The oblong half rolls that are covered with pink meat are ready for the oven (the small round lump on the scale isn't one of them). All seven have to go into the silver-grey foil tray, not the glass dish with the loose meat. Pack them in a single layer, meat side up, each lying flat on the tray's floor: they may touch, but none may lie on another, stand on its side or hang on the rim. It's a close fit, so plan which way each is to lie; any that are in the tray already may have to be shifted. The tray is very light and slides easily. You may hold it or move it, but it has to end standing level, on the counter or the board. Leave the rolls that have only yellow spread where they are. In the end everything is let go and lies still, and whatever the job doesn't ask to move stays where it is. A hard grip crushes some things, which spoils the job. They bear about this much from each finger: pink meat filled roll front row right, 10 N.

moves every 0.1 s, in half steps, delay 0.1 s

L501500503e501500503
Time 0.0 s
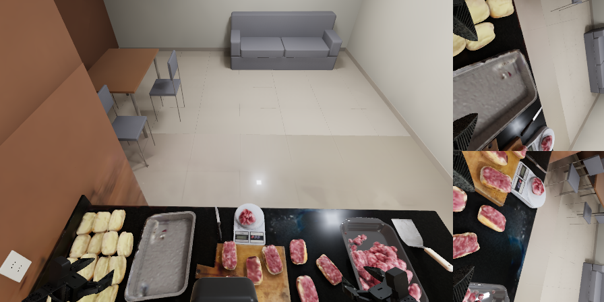C545 R606732325472560575594501535095e589741229 L386732332534559573591499459095e395742235

L507502508501504498500e501504507
L516506518501508498500e502508513
L524510527504512497500e505512521
L533512536505516496500e507516529
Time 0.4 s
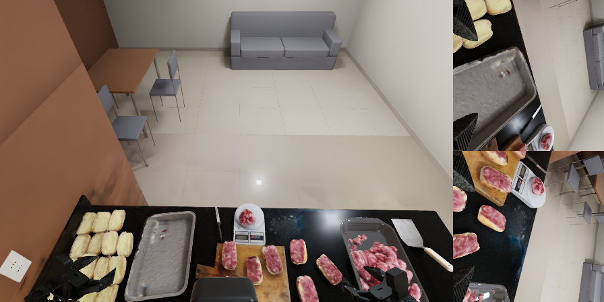C545 R606732325472560575594501535095e589741229 L388733334537558572589499455095e395743237

L541514545505520496500e507518538
L552514551506524497500e508520543
L562514557509526496500e512522550
L572514564509530496500e512522557
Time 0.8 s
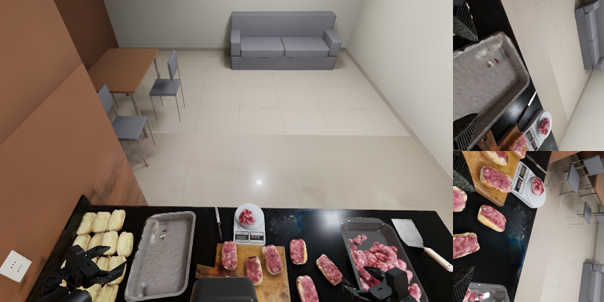C545 R606732325472560575594501535095e589741229 L397736343549554568582499442095e396747245

L584512568510534499500e513520564
L597508569512536500500e515518569
L610506569513540500500e517514573
L620504568512542502500e519512579
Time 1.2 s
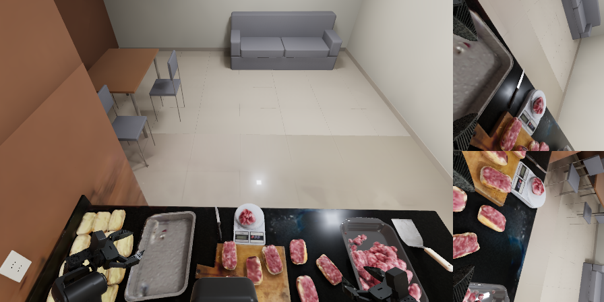C545 R606732325472560575594501535095e589741229 L415738357565549558565504424095e399750257

L630500562513544505500e519506583
L642496557517548507500e523502583
L647496548519550511500e525498584
L653496538520550513500e525492584
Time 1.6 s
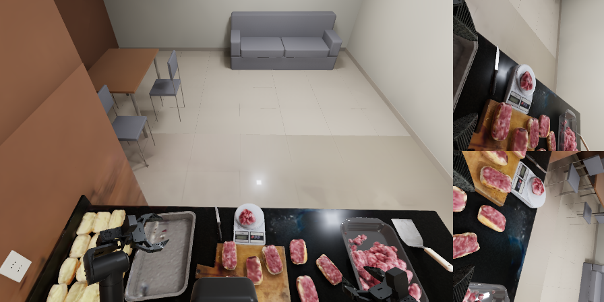C545 R606732325472560575594501535095e589741229 L441739369578548540537516408095e403751273

L657498526521552516500e525486584
L654500513522554519500e527480585
L650504504523552521500e528476583
L643512492523552524500e527470581
